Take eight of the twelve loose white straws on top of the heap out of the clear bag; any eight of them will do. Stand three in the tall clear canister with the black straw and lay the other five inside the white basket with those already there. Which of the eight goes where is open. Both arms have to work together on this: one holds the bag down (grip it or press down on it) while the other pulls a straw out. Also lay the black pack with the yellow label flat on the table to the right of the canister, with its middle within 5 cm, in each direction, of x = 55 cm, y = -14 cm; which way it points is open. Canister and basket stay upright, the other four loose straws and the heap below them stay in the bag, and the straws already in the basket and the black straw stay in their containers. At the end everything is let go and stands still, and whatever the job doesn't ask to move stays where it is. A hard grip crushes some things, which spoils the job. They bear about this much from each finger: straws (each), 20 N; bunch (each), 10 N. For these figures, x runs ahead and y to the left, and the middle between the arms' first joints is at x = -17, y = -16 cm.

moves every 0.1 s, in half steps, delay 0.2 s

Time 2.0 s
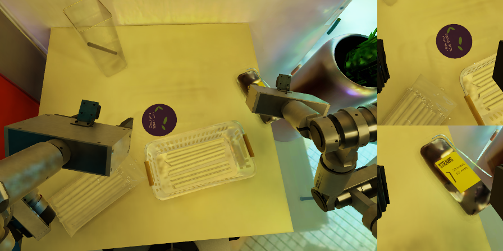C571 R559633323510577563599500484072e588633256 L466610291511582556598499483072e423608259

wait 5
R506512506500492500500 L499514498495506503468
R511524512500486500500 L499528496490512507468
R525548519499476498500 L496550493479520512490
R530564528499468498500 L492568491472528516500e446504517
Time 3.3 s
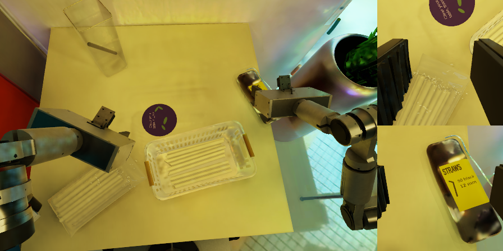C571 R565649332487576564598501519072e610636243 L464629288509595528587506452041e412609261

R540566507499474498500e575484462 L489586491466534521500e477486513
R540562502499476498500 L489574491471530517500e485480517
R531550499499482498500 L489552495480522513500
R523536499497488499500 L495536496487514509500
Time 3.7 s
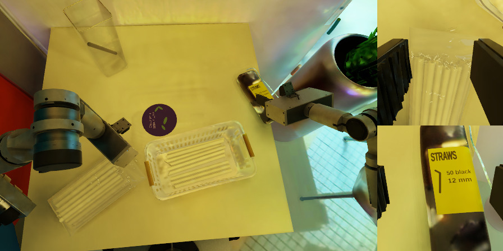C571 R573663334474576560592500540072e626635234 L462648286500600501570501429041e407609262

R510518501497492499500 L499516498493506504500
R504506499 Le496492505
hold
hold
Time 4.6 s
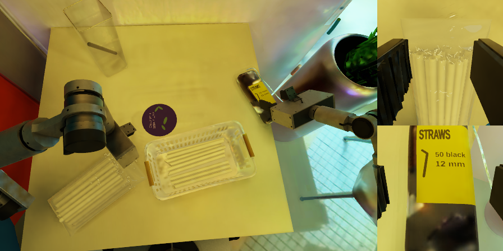C571 R576668334471576558589500545072e631633231 L462653285495600495566499425041e407607264

R502528496500498500500
R501524497
R499520498
R499518498
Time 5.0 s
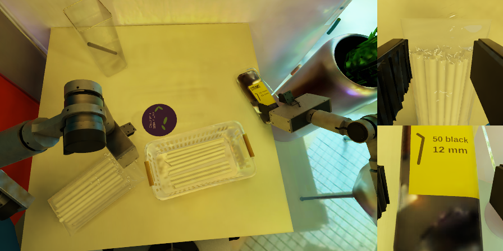C571 R577674334470576557589500547072e631633229 L462653285495600495566499425041e407607264

R500516500
R502510499
hold
R499500498500500500495
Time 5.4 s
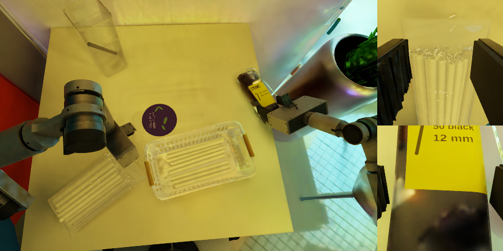C571 R577677333470576557589500547072e631634228 L462653285495600495566499425041e407607264

R500500500500500500495
R500500500500500500494
R500500500500500500494
R500500500500500500494
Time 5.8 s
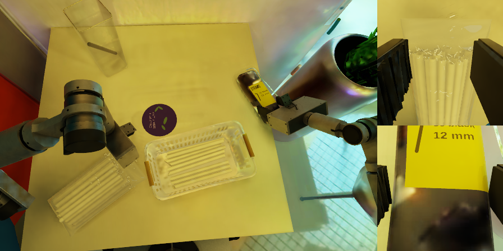C571 R577677333470577557589500547066e631634228 L462653285495600495566499425041e407607264

R500500500500500500494
R500500500500500500494
R500500500500500500495
R500500500500500500507
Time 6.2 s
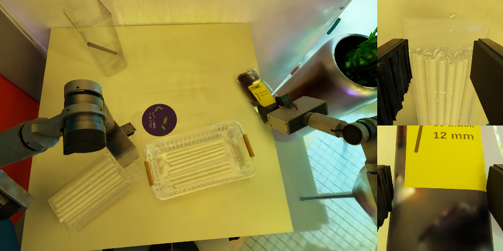C571 R577677333470577557589500547064e631634228 L462653285495600495566499425041e407607264

R498482504
R496464505
R497456507
R498456508
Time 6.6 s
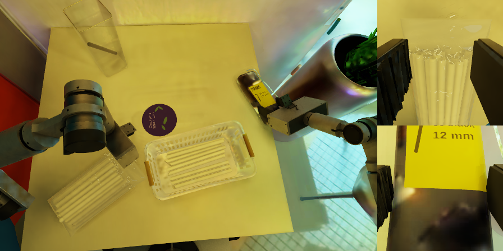C571 R577675333470577556588500547064e631633229 L462653285495600495566499425041e407607264

R497474507
R498492504
hold
hold
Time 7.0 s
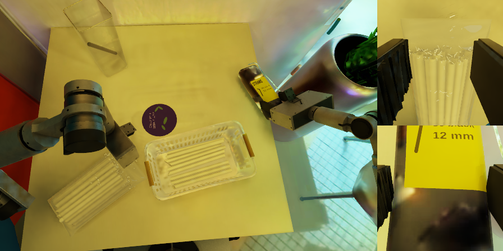C571 R576670334470577556588500547064e631633232 L462653285495600495566499425041e407607264

R484498506
R467498512
R436496523501496502500
R413496529
R400494533501496502500
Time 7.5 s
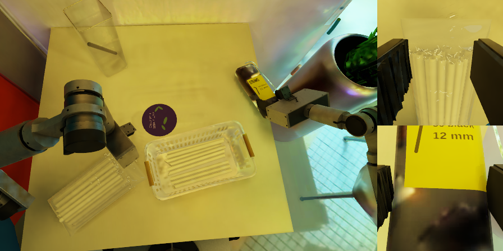C571 R570669337470577556588500547064e626634236 L462653285495600495566499425041e407607264

R393494538
R391494539503496501500
R392496536503494501500
R392500533
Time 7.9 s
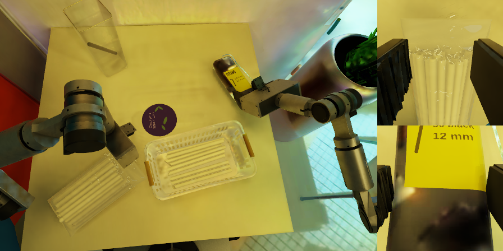C571 R546669345468576556587500550064e609635248 L462653285495600495566499425041e407607264

R395500534501496502500
R395502534
R398504534501496502500
R398506532
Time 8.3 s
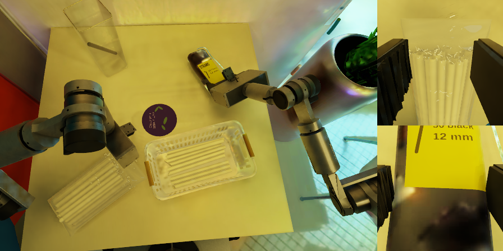C571 R527670352467576556586500551063e595633256 L462653285495600495566499425041e407607264

R400508530501496502500e421472529
R397508530503494501500
R397508530
R405506530501496502500
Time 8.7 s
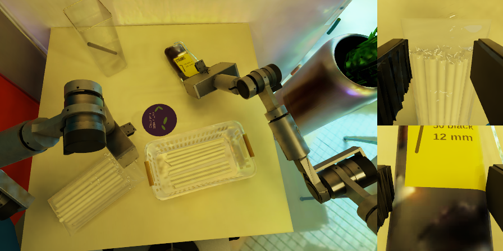C571 R504673360464575556584500554063e577626264 L462653285495600495566499425041e407607264

R411506528
R438512519
R463514513
R483518507
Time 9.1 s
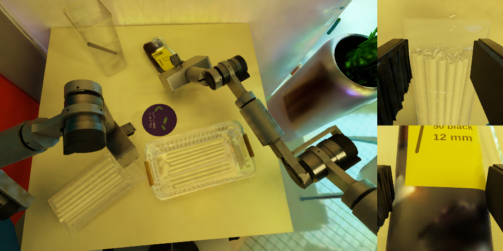C571 R489674365463574556583500555063e567618269 L462653285495600495566499425041e407607264

R492516503
R498510501
hold
hold
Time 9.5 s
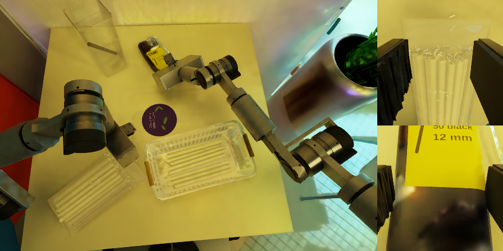C571 R487677366463574556584500555063e563615271 L462653285495600495566499425041e407607264

hold
R500500500500498500514
R500500500500498500509
hold
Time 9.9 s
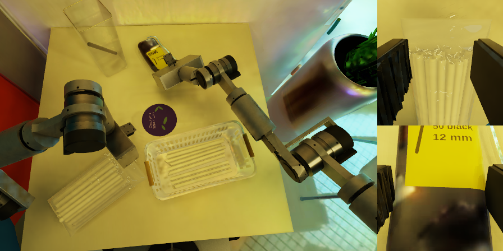C571 R486677366462574556583500556069e563615271 L462653285495600495566499425041e407607264

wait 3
R500498500
R500494500
R500492500
R500492500
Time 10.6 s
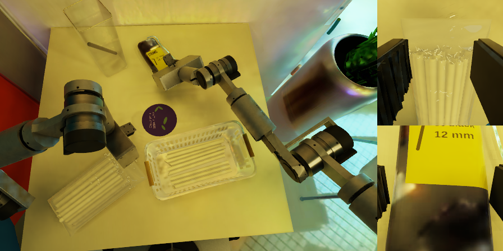C571 R486677366462574556583500556071e563615271 L462653285495600495566499425041e407607264

R500492500
R500492500
R498492501
R498492501
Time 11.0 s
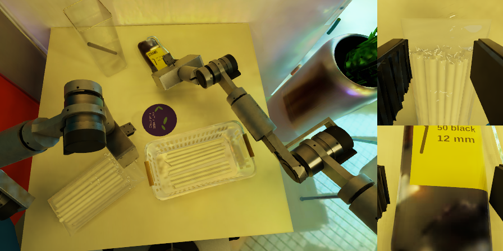C571 R486675365462574555583500556071e563615271 L462653285495600495566499425041e407607264

R500492500
R500492500
R502490499
R502486499
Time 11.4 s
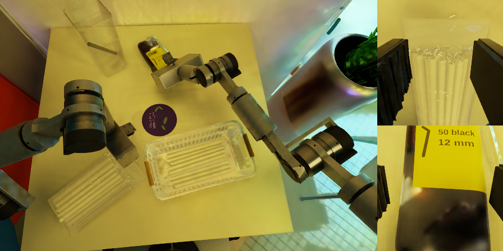C571 R486674365462574555583500556071e563615271 L462653285495600495566499425041e407607264

R502484499
R502484499
R502490499
hold
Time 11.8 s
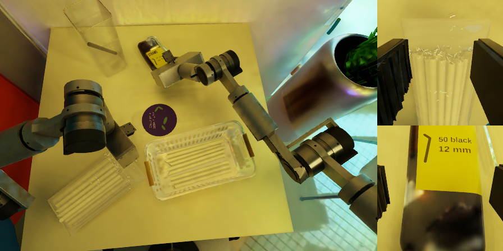C571 R486671365462574555583500556071e564615271 L462653285495600495566499425041e407607264

hold
hold
R506482494502498499500
R511468488
R523440480506496498500
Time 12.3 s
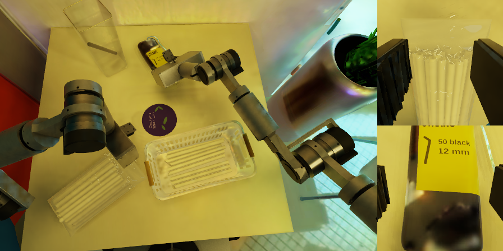C571 R487669364462574555582500557071e565617270 L462653285495600495566499425041e407607264

R532418472508492497500
R535408448520476494500
R533404427532462491500
R522442413541452485500
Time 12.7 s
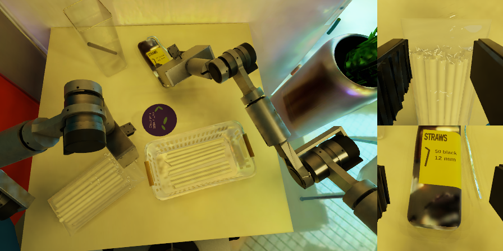C571 R492652357459570558576492564071e574623267 L462653285495600495566499425041e407607264

R509470410548444482500
R506492407548442482500
R504496408548442482500
R505498410548442482500
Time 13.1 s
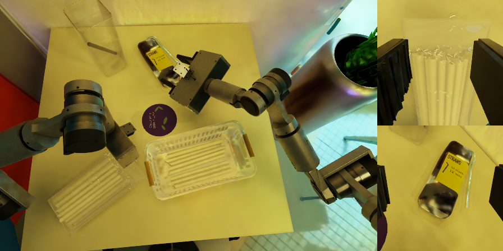C571 R494642336439553559538455581071e596631260 L462653285495600495566499425041e407607264

R503498411548442482500
R503500426541452482500
R502500438534460487500
R503498457523472492500
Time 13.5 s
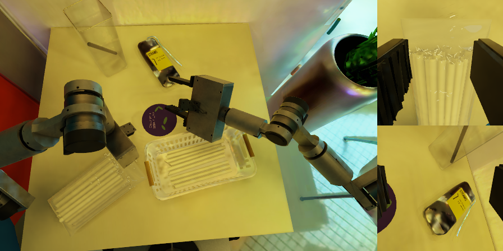C571 R494641320425545549503429570071e613631258 L462653285495600495566499425041e407607264

R504500473514482493500
R500498486508490497500
hold
hold
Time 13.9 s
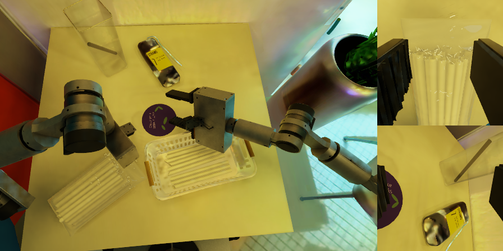C571 R495641313420543542490421560071e621627260 L462653285495600495566499425041e407607264

hold
R499500484505494497494
R497500466509490496494
R495500438516482494489
R494502415522474493489
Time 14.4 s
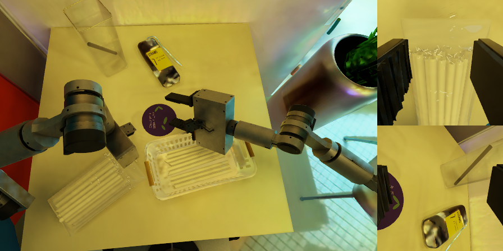C571 R494641309419542540486419557067e623626260 L462653285495600495566499425041e407607264

R490506391527466489489
R484504371531462489489
R465504367528468491489e479522480
R447504370523472492489e450540471
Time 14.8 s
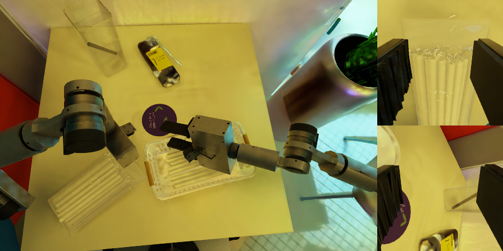C571 R492642286413541528469411535049e624627259 L462653285495600495566499425040e407607264

R429500372516478494489
R417502380512484497489
R408500383509488499489
R404502388506490498489
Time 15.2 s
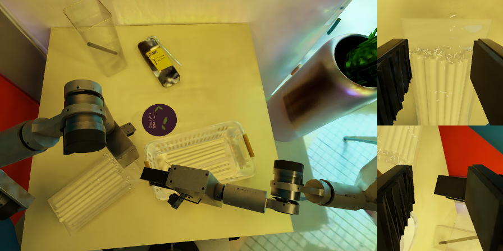C571 R478642261412542520460409515032e612634253 L462653285495600495566499425040e407607264

R402512404504492499489
R404522417503492501489e409518443
R412538443503494501490
R417550466502498499492
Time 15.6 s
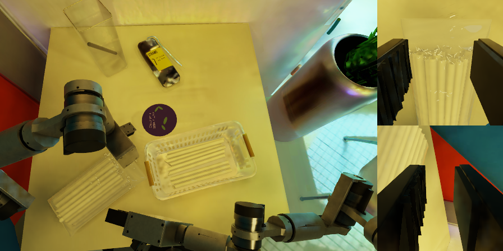C571 R458646241411542517459409509015e592640242 L462653285495600495566499425040e407607264

R426558487502500499494
R431558498500498500495e450488512
R440560507e452484522
R442556507
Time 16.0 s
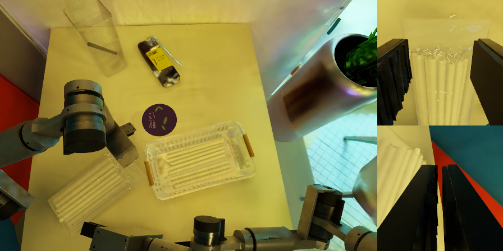C571 R442658237411543516458410508000e579640237 L462653285495600495566499425040e407607264

R456544503
R469530501
R484512501
R496502501
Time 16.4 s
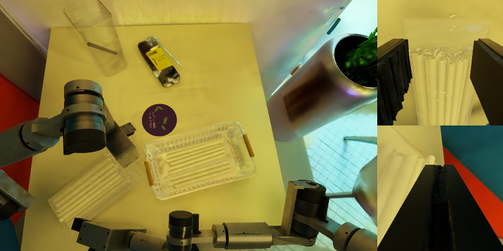C571 R433668238411543516458410507000e572638239 L462653285495600495566499425040e407607264

hold
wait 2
R499506498
R499514498
R502518499
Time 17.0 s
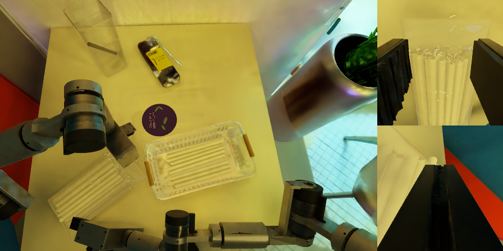C571 R432668239411542516458409507000e570637239 L462653285495600495566499425040e407607264

R503516501
R503514501
R503514498
R505514497
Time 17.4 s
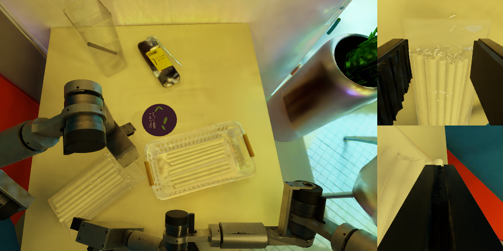C571 R432671239411542516458409507000e571638238 L462653285495600495566499425040e407607264

R504512499
R504508499
R503506501
hold
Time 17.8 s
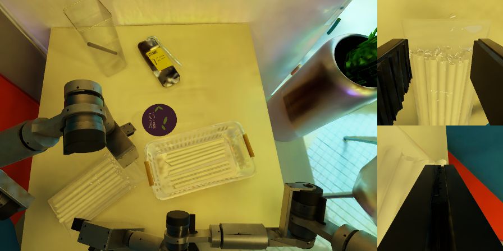C571 R432672238410541516460409507000e571638237 L462653285495600495566499425040e407607264

hold
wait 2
L499516498500500500479
L497532495500500500479
L493556490500500500493
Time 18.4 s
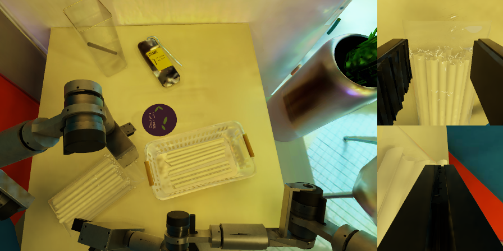C571 R432672238410541515460409507000e571638237 L462653285496600495566499425026e406608263

L492572488
L490578485e473524482
L489576488e474522483
L485556488
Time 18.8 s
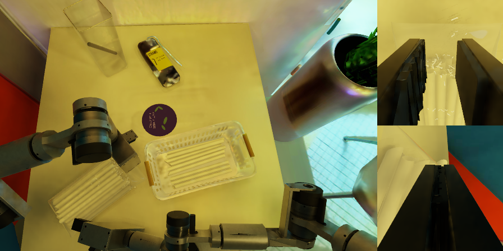C571 R432672238410541515460409507000e571638237 L461667283496600496566499424020e403613259

L486538486
L488524489
L488516489
L493508493
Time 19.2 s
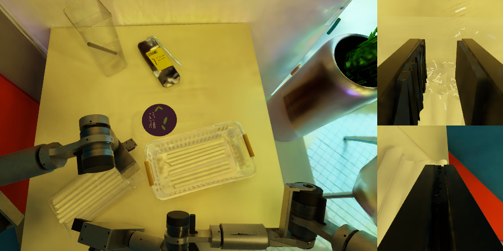C571 R432672238410541515460409507000e571638237 L458676280496600495566499425020e399617256

Le493494504
Le496492508
hold
hold
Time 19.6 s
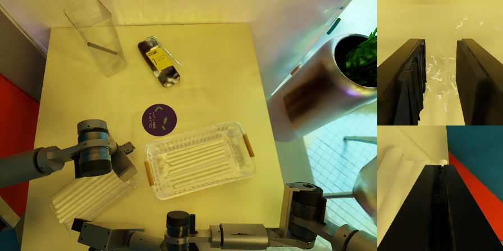C571 R432672238410541515460409507000e571638237 L457677280495600495566500425020e397617256

hold
L497500495
L492500488
L488502486
L485502488
